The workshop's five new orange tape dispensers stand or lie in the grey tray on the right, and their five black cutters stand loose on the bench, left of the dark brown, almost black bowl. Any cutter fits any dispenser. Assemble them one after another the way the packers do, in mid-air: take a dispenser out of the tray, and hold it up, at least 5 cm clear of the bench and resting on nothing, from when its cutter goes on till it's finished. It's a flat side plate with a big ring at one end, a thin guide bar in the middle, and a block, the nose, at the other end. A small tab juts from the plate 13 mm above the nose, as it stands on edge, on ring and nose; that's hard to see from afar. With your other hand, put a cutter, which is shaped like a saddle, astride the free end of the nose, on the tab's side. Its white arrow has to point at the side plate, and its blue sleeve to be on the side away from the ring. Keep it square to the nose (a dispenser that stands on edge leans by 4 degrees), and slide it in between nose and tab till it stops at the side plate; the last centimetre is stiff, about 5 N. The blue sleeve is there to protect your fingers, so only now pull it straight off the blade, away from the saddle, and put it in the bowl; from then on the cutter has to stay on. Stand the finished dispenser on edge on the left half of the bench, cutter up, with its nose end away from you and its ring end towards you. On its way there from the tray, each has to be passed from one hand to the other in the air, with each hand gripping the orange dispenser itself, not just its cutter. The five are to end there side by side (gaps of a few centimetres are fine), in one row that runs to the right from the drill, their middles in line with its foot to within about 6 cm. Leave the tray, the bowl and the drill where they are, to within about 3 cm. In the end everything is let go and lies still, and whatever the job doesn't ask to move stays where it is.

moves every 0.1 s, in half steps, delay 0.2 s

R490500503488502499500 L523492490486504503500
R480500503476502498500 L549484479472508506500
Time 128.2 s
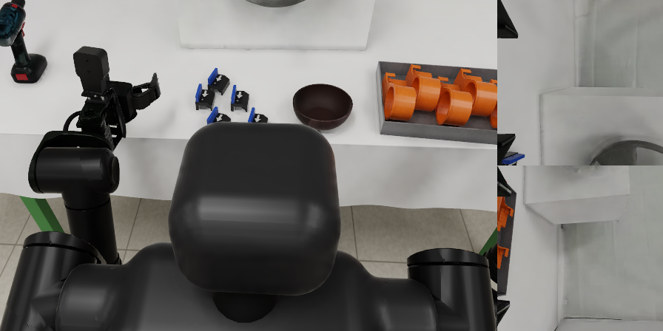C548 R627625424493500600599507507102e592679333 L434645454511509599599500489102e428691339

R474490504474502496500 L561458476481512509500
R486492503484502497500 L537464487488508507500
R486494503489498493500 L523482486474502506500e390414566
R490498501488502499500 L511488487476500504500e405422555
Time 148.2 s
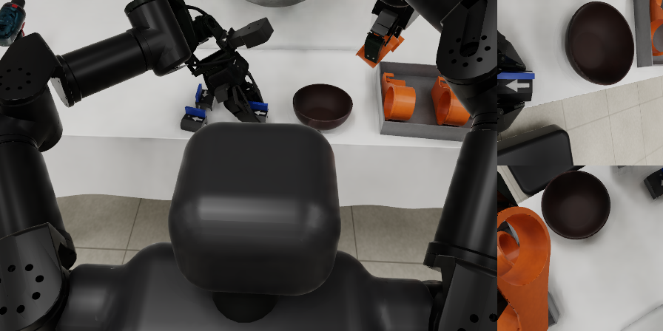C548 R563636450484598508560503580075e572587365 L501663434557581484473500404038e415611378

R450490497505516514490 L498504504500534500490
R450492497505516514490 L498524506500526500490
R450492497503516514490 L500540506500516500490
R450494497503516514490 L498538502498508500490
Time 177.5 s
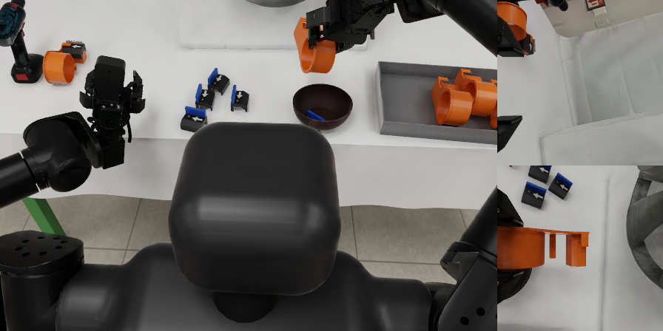C548 R532629450473579555596523513047e592592358 L425645454484499599596524516069e370636338

R432498505509492507490 L575498481506496506500
R430498505511492507490 L575502483506496506500
R430500505508490505490 L575502483506496506500
R434502504508492505490 L573504481506494506500
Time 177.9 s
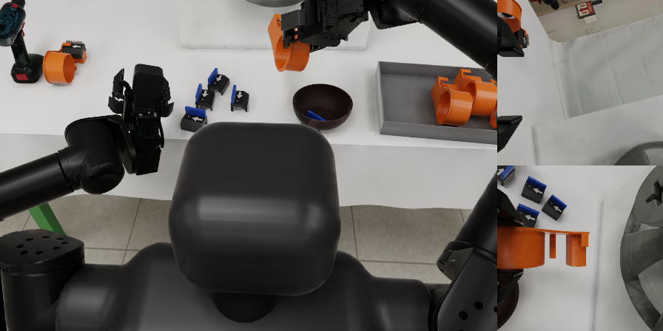C548 R519629452467574558594527520047e589594361 L439644451479493598594526522069e378644348

R432502507511492507490 L573504483506494506500e565558538
R432506505508492505490 L573508483507494508500e574576527
R432506505508492505490e477524522 L569512483504492506500
R432506505511490507490e477528522 L567512483504494504500
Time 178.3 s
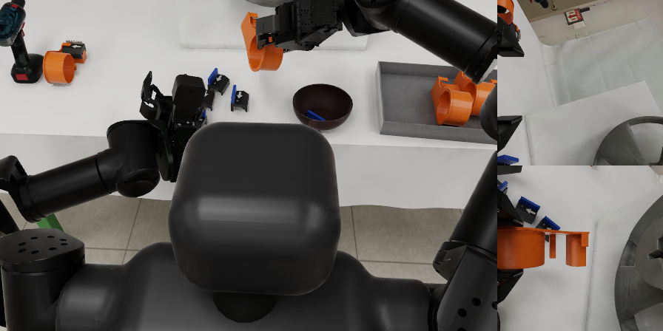C548 R506630453461569561592529526047e586596364 L454643447475485596591529528069e389653356

R434506504509492507490 L565514482504494502500
R440504504508492505490 L555514484502492504500e586570490
R446502504506492506490 L547514487502494502500e574552491
R460502503506496504490 L538512491502496502500
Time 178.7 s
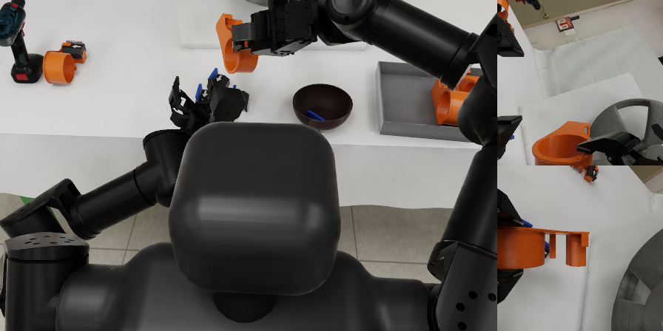C548 R493632455454564562589531533047e581600368 L467644444471479593589531535069e406669358

R466500504506498504490 L534512494
R470500502504496504490 L528508492500498504500e543528487
R474500500502496504490 L524504492e543532481
R480496503 L518512495498498500500
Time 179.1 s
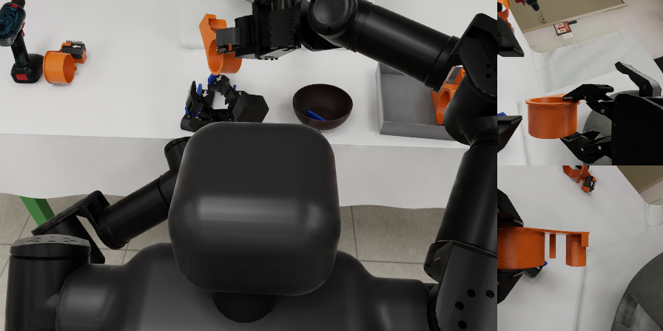C548 R485634455451560563587532537047e577602370 L475644442469476592587532538069e417676357

R484496503504498502490 L514508497
R490494501e496512504 L508506497e525520482
R490496501e496512504 L510506495500498502500e531526478
R486496501 L510510493
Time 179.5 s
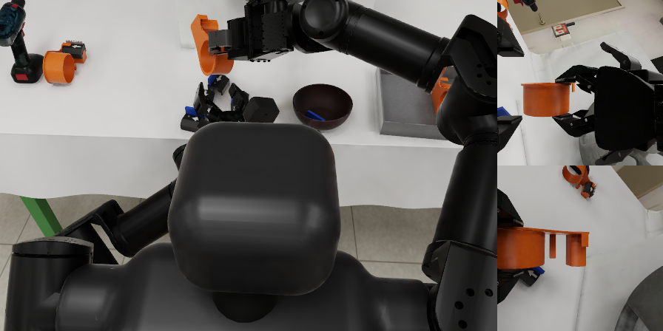C548 R481634456449559563586532539047e575603371 L478645441468475591586532539069e423680355

R490496501502498502490 L508508497
R492496503 L508506497500498502500
R488496503504498502490 L512506497e531520478
R490494503 L512504497e532524474
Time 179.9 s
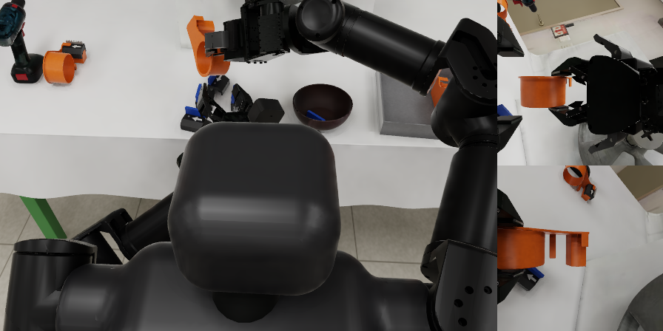C548 R479634456449558563586532540047e574604371 L480645441467474591586532540069e427683352

R494496500 L502512496
R498496500 L498506498
R498496500
R498496500
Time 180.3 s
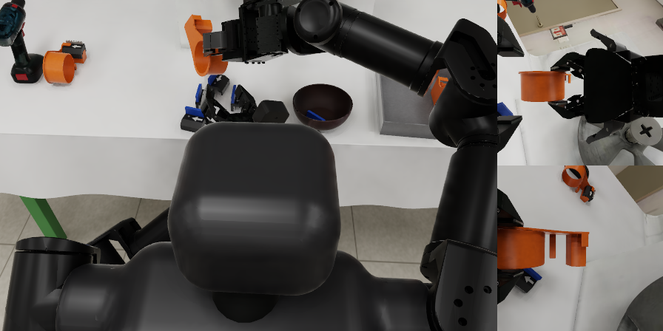C548 R478634456448557563585532541047e574605372 L481645440467474591585533541069e431685350

R498496500
R498496500
R498496500
hold
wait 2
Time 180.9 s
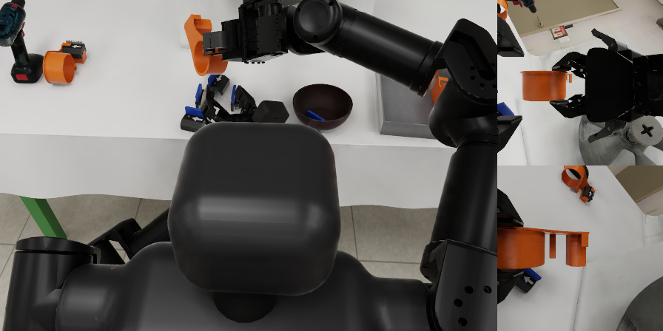C548 R478634456448557563585532541047e574605372 L481646440467474591585533541069e431685350

L494494524502498500500
L487488551504494498500
L480482557502494500500
L479482552
L483486539e503490512
L486490531e505494508
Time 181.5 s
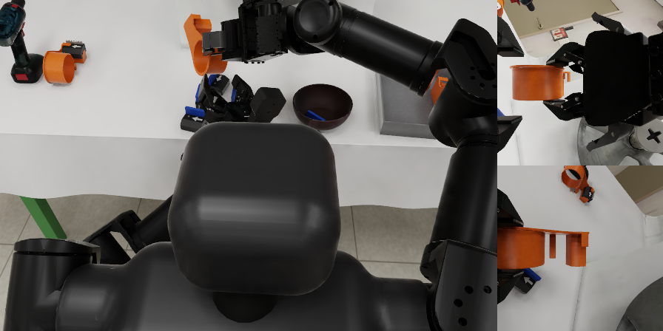C548 R478634456448557563585532541047e574605372 L479644449465474590585532542069e432683353

L493496515502498498460
L496496506502498500460
L498498502500500500460
L500502502498502500460
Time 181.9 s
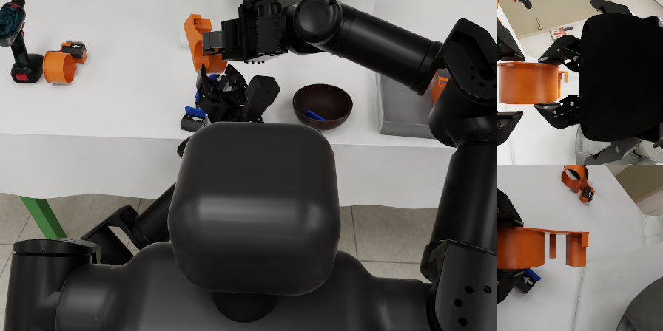C548 R478634456448557564585532541047e574605372 L477642454464473589584531544053e433682355

L502502502500502500460
L502502504500500500460
R500502498498500502519
R500502496498500502519
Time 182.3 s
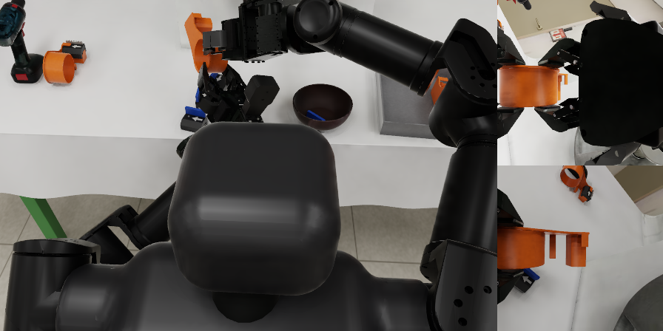C548 R478634456448557564585532541047e574605372 L476642454464473589584531544047e432681355

R498500496498500500517
R504502504500502498506
R521486487 L485484493492514503490
R536470469 L469472484482528507490
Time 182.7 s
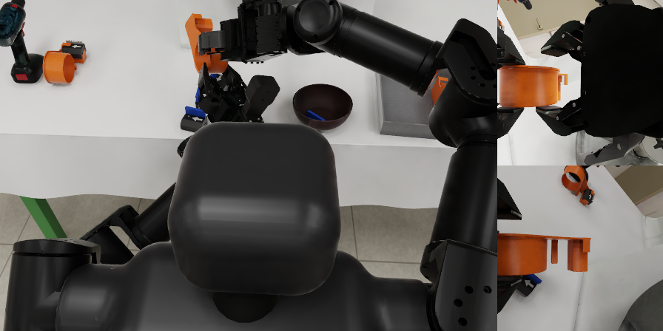C548 R477633455447557563585534541064e575604371 L476642454464473589584532544047e431681355

R542480463506490498496 L452460479482528507490
R544506463508480493500 L457460481484528505490
R542536467509474489500 L459462485484528505490
R536552471511470489500 L459464487482528507490
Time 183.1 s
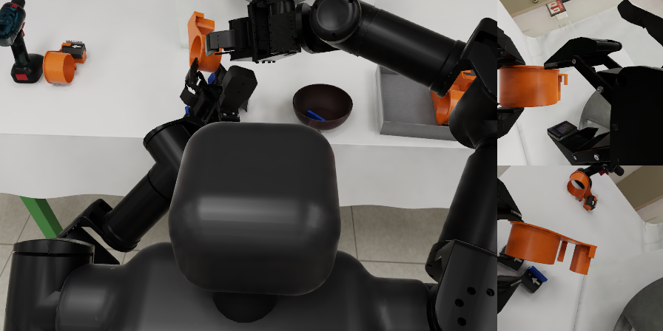C548 R483630448444556561583531547063e581604369 L472639452483485597589540522047e420679355

R522568474509470487500 L461464489484526507490
R510572475509470487500 L459462491486526507490
R490568477511468487500e504534506 L466470496484528507490e422440503
R483566483511468487500e493534511 L466470500484526507490e420430501
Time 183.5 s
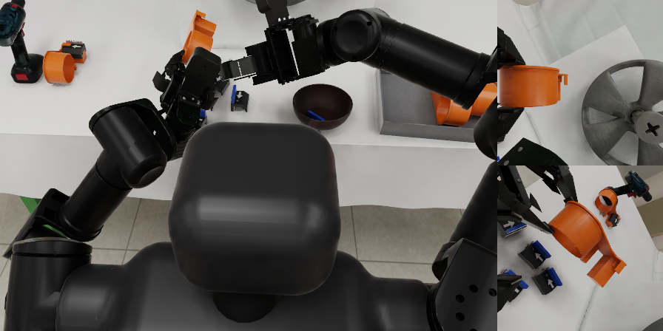C548 R487640441435556551571521567062e589607366 L467634449507499600589546494047e407673355

R475552486507474491500 L468474504482526507490
R475542488505480492500 L468476504482526507490
R481538493506484494500 L471480512484526507490
R486532497506488494500 L471486520485526509490
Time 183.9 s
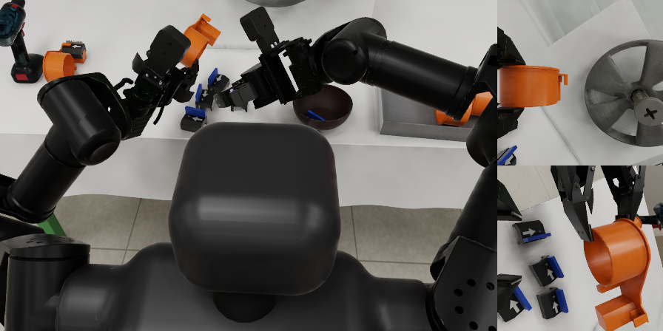C548 R482651437429558540555512582062e588611367 L462632448529515594582548467047e392660354

R492528499504492496500 L480496523483526509490
R490522499504492496500 L488502523481528509490
R494520500502494496500 L493504519482526507490
R494518500502496498500 L491502519484522507490
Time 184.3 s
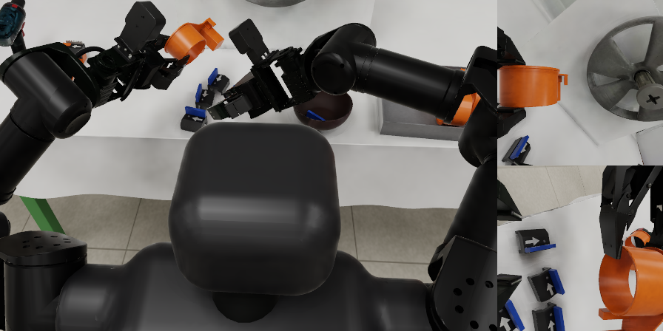C548 R479656435427559534547508588062e586613369 L460630451548530583569546444047e382647353

R498516504506492496500 L495502516482524507490
R496518500506484494500 L495502516482526507490
R498510504504490496500 L495500512490516505490
R500510506506492496500 L495502512492510505490
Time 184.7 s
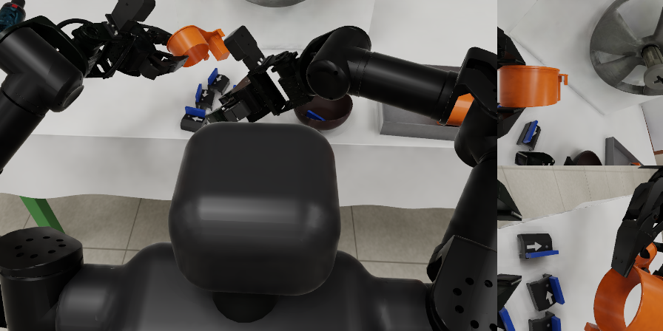C548 R477659434426560530541505591062e585613369 L460632453561543566553540425047e381639355

R498512504506486494500 L501504510490516505490
R500510504504492496500 L499502512494510502490
R503506508e500510502 L497500508
R504504506
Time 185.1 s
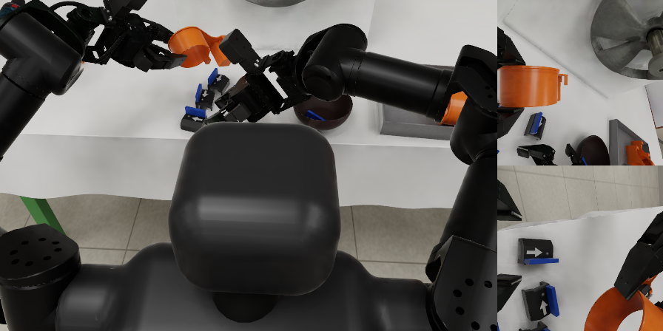C548 R475660433425561524532501595062e583613370 L459632455567549556543536417047e382635357

R504504506
R506502506
R506504506
R506504506
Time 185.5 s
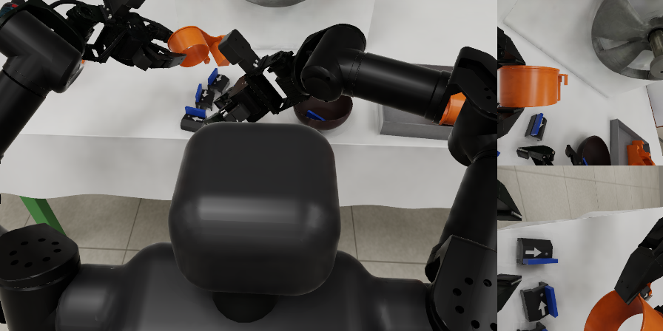C548 R475661434425561525532501595062e583614370 L459633456567549556543535417047e383634358

R506504506
R506504506
R504502506
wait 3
R485516511
R467532516500502500500
R459540513
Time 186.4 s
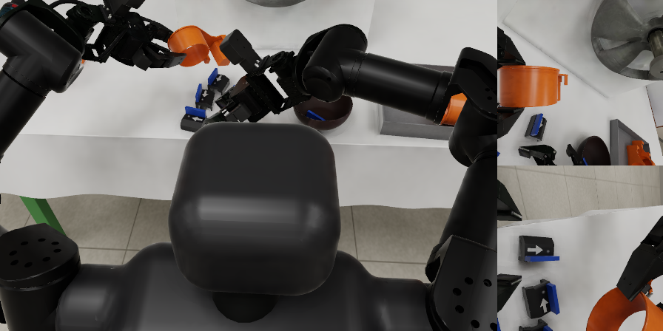C548 R475661435425561526533500595062e582614370 L459632456567549556543536417047e383634358

R463534513
R471524510
R478518505
R488508505500502498460
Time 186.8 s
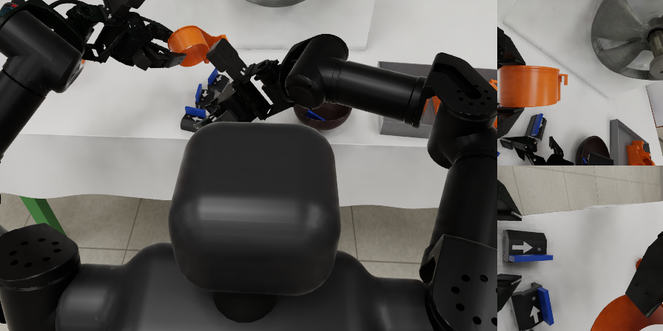C548 R468668438425561526533500594062e576617373 L459632456567549556543536417047e383634358

R496504502500502498460
R498500500500500500460
R498498500500500500463
R500472500500500502463
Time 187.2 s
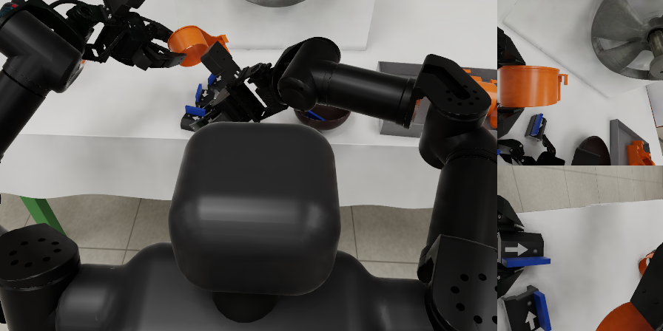C548 R467670438426562526534500594038e573618374 L459632456567549556543536417047e383634358

R500446500500500502463
R508430503500504506490
R516432505499508508490e520494493
R535444510497514512490e535510490 L504500498
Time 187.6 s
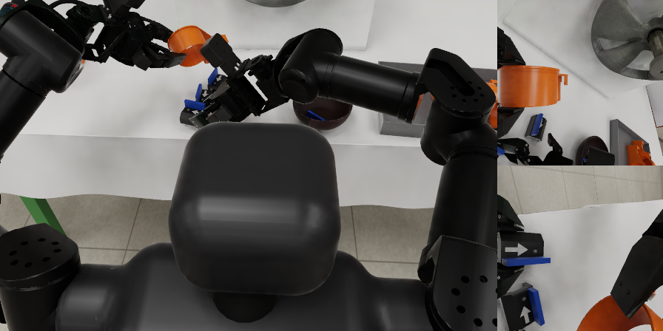C548 R467663438425561527534501594038e574616373 L459632456567549556543536417047e383634358

R539448511497516518490 L508500495
R549456513495518518490 L517500491
R549456511495520518490 L525498486
R551458513495520520490 L527498484
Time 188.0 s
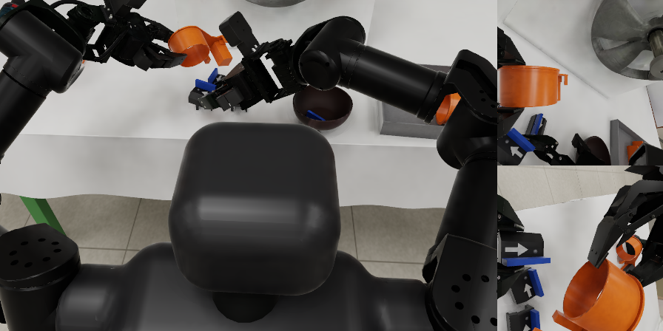C548 R474653440423555533543507590038e581616371 L460633455566549556543536417047e383634358

R551462513495520520490 L527498484
R555468514495522520490 L527498484500498500490
R555470512496522522490 L527500484
R559480514494524522490e546542469 L529498484
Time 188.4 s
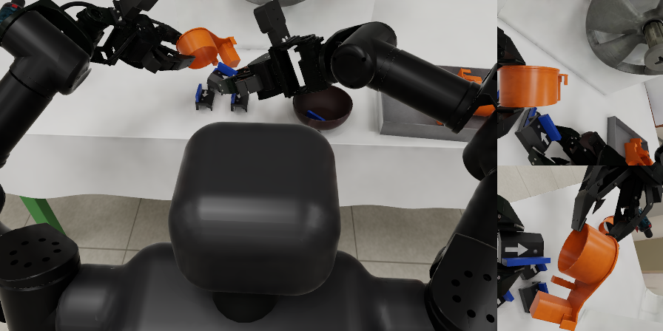C548 R485645443422545543555517582038e592620366 L465632453566549556544536417047e384635359

R561488514494524522490e544546467 L527500484
R555492510496520522490 L527500484
R549496511495518518490 L527500484
R537500508495516514490 L527500484
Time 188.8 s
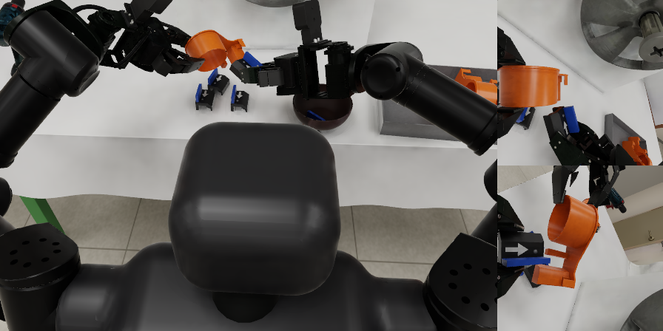C548 R497642446424535555564530571038e600627360 L470632450566549557544536418047e386636361

R530498506497512512490 L527500484
R524500502499510510490 L525500486
R522500504499510508490 L521500487500500500490
R516500503499506508490 L517500489
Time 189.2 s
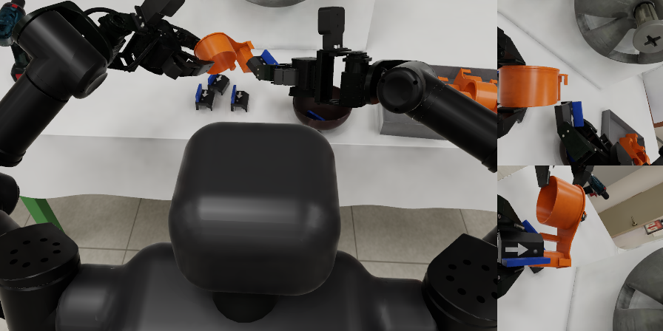C548 R505642448427529562568538562038e605631355 L475632448566549557544536418047e388636363

R514498503498504506490 L515498489
R508498499 L510500493
R506496500500504504490 L510500493
R510496501500506506490 L512500493
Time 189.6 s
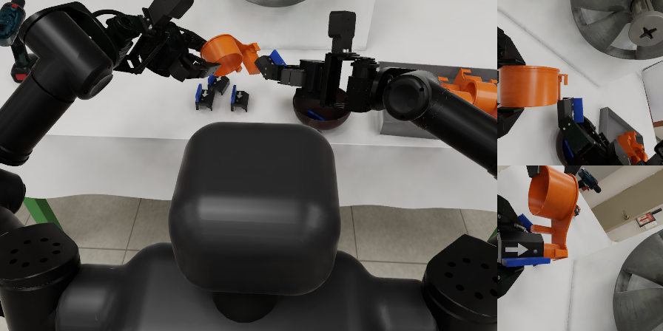C548 R508642449429527565569542559038e607633353 L478632446566550557544536418047e390637364

R508500501 L512500493
R508498501498502502490 L510500493
R510496503498504504490 L511500491498498500490
R510498503 L510500493
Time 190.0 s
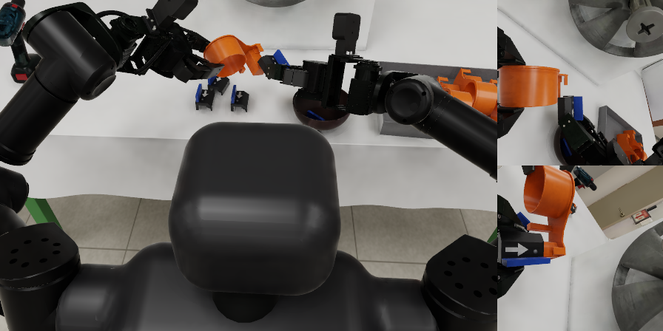C548 R509642449430525567570544557038e608634352 L479632445565550557544536418047e391637365

R504500500 L506496496
hold
R500496500
R500496500
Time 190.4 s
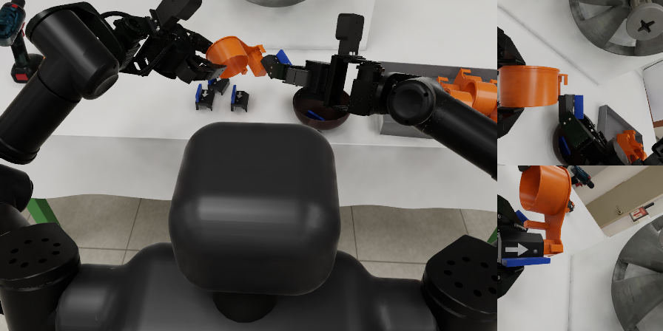C548 R511642450431525568570545555038e609634351 L481632444565550557545535418047e392637366

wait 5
R498504502
R496508504498500500490
R494514504
R494514502
R494510500
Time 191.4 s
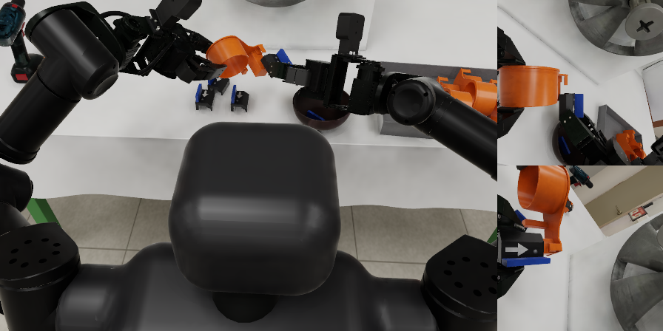C548 R511642450431524568570546555038e608634351 L481632444565550557545535418047e392637366

R494506500
R492504499
R490502497500500496490
R490504499503502490490
